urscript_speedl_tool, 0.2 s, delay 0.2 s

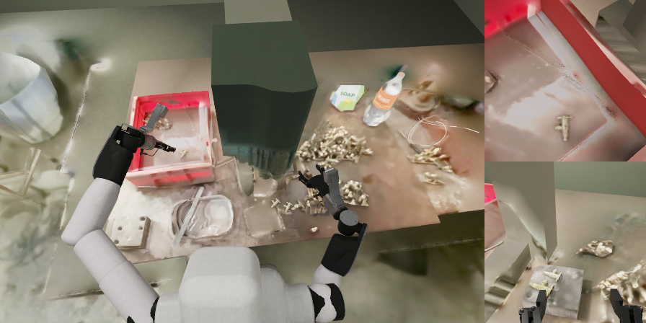R 261 912 465, -33 28 90, 94 -2 35, 70. L -339 928 595, 21 89 41, 89 0 -45, 46. Camera 1134, -1 87 49, 100 1 0

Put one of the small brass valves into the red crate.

speedl(in_tool([0.000, 0.000, 0.000, 0.00, 0.00, 0.00]), a=5) # right
rq_move(0) # right
speedl(in_tool([0.000, 0.000, 0.000, 0.00, 0.00, 0.00]), a=5) # left
rq_move(85) # left
